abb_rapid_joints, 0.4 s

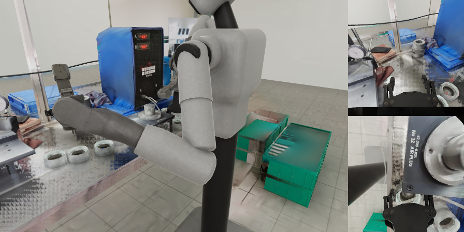R joints 106 20 -119 -125 98 48 -8, 211 20 38, -3 24 -97, 100 10 -1, 71. L joints 28 28 -58 -115 -28 34 -61, 366 440 186, 89 -36 -27, -37 -93 0, 72. Camera -354 793 450, 55 -75 -37, -80 -60 0
T_ROB_R: MoveAbsJ [105.9,19.6,-119.1,-124.9,97.6,48.3,-7.8], vmax, fine, tool0;
T_ROB_R: g_MoveTo 71.2;
T_ROB_L: MoveAbsJ [27.6,28.1,-57.6,-115.1,-27.9,34.3,-61.0], vmax, fine, tool0;
T_ROB_L: g_MoveTo 72.4;

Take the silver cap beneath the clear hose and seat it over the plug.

T_ROB_R: MoveAbsJ [105.1,19.2,-120.5,-124.4,96.2,47.4,-8.0], vmax, fine, tool0;
T_ROB_R: g_MoveTo 72.4;
